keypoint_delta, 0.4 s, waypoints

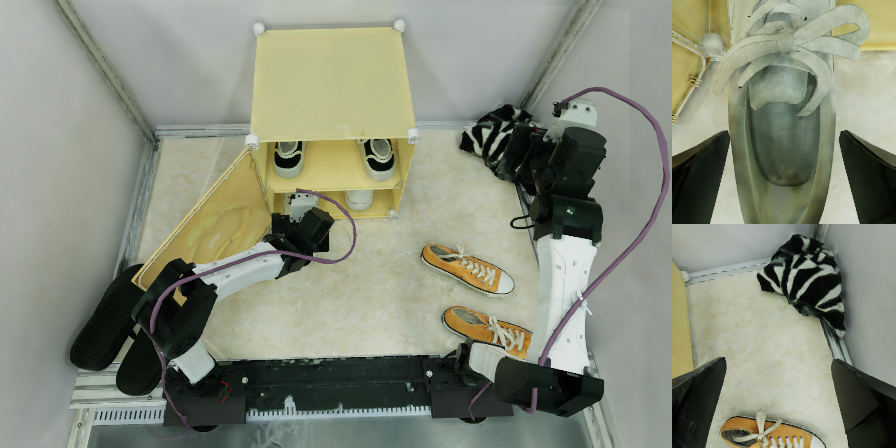R 386 622 485, 21 37 91, 97 1 -23, 85. L -93 919 453, -8 65 76, 100 6 5, 85. Camera 996, 0 88 47, 100 0 0

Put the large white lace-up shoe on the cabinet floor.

R500500500496500502504500499 L507574445514386552505395556
